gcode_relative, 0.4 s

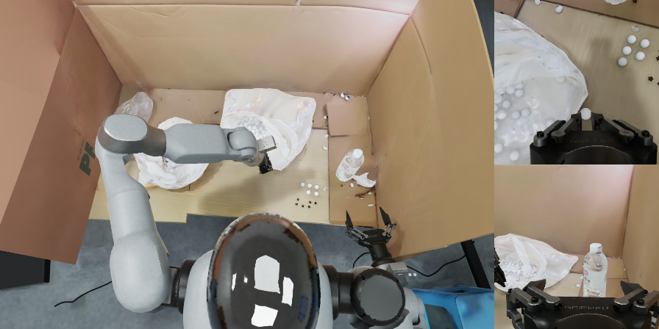R 256 -322 244, 95 15 -28, 15 -99 0, 102. L 448 -49 70, 13 -37 -92, -96 -28 -2, 14. Camera -22 17 1274, 37 2 -93, 4 -100 0

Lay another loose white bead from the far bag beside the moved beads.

T2 G91 G1 X-53.1 Y-83.4 Z-9.0 A-1.6 B-0.1 C14.9 S0.0
